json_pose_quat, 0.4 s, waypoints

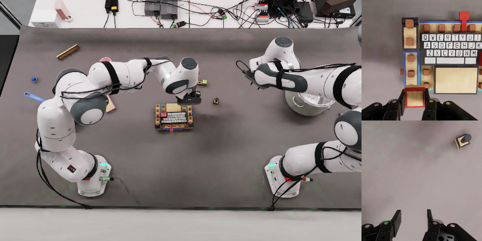R 436 -379 173, 0 0 -100, 67 74 0, 44. L 365 1 110, -4 0 -100, -7 100 1, 31. Camera -154 26 1214, 34 1 -94, 1 -100 -1
{"right": {"position": [0.436, -0.379, 0.173], "rotation": [0.002, -0.361, -0.933, 0.002], "gripper": 0.044}, "left": {"position": [0.365, 0.001, 0.110], "rotation": [0.019, 0.033, -0.999, -0.002], "gripper": 0.031}}

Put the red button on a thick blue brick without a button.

{"right": {"gripper": 0.043}, "left": {"position": [0.376, -0.007, 0.107], "rotation": [0.001, 0.028, -1.000, 0.003], "gripper": 0.000}}
